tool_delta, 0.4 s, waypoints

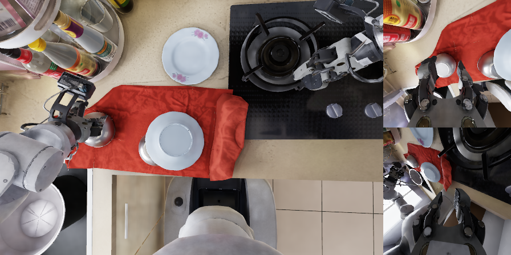R 179 523 120, -61 77 -21, 79 60 -9, 29. L -334 570 44, -4 92 38, 91 19 -37, 45. Camera 700, -12 99 2, 99 12 0

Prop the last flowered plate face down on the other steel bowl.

R500500500500500500501 L572578502513516571499
